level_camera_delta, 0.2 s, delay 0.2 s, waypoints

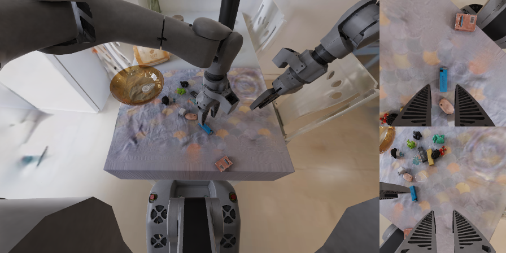R 277 492 386, -35 94 3, 86 31 40, 43. L 79 551 361, 0 100 0, -76 0 -65, 57. Base. Head 0 60. Camera 633, 0 86 51, 100 0 0

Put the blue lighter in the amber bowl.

R500500501499501501501 L500508498500500500494 B500500499
